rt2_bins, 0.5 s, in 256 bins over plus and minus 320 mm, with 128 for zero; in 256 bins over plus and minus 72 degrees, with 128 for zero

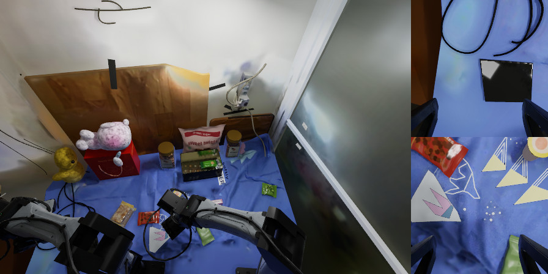R 162 99 94, 18 27 -95, 74 -67 -5, 84. L 62 505 163, 5 25 -97, 48 -85 -20, 89. Camera -84 5 864, 67 1 -74, 6 -100 3

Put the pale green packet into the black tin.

0 121 97 118 122 129 110 55 128 128 128 128 128 128 21
